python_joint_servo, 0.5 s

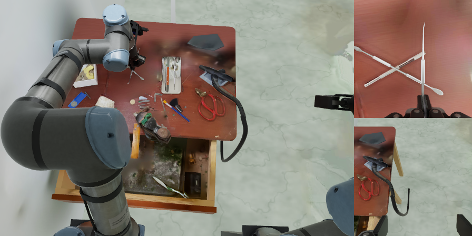R joints -73 -53 -111 -78 82 15, 368 -371 425, 49 0 -87, -1 -100 -1, 88. L joints -86 -120 -90 -57 89 14, 673 211 72, 5 -2 -100, -19 -98 1, 5. Camera 74 8 1012, 37 1 -93, 3 -100 0
right.servo_j([-1.274, -0.921, -1.933, -1.368, 1.432, 0.268])
right.gripper.move(0.088)
left.servo_j([-1.503, -2.092, -1.567, -1.002, 1.551, 0.249])
left.gripper.move(0.005)

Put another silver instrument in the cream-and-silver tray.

left.servo_j([-1.615, -2.064, -1.421, -1.229, 1.572, -0.072])
left.gripper.move(0.000)
